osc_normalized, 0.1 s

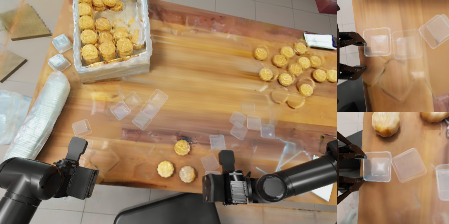R 197 -189 19, -9 4 -100, -40 -92 0, 42. L 433 270 17, 2 -3 -100, -58 -82 1, 50. Camera 347 86 893, 23 -25 -94, -38 -92 15

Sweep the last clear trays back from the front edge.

[0.124, -0.059, -0.001, -0.028, -0.039, -0.003, 0.21, 0.111, -0.085, 0.000, -0.007, -0.001, -0.130, 0.02]
